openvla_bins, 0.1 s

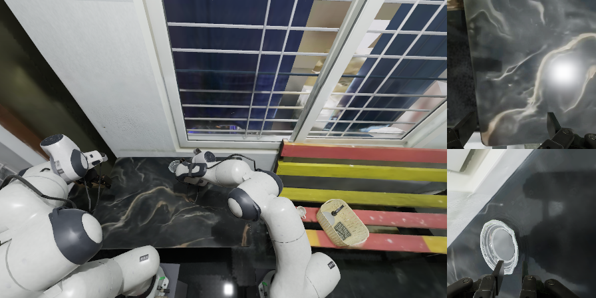R -262 130 1201, -54 26 80, 66 72 21, 26. L -614 191 903, -2 64 77, 100 4 0, 87. Camera 1081, 3 -64 -77

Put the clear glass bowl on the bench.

126 129 131 128 128 128 75 128 128 128 128 128 128 255
